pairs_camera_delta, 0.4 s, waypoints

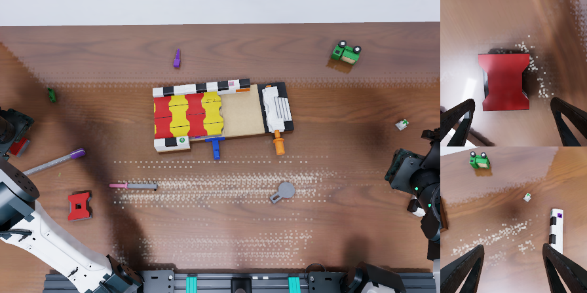R 382 27 612, 26 -38 89, 94 30 -14, 62. L -549 -14 830, -24 22 95, 40 -87 30, 84. Camera 794, -2 -35 -93

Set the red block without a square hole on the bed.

R: position x=+0 y=+0 z=+0 rotation rx=+0.1 ry=+0.0 rz=-0.1 grip=-1 | L: position x=+1 y=+10 z=+11 rotation rx=-1.5 ry=+0.4 rz=-0.7 grip=-1
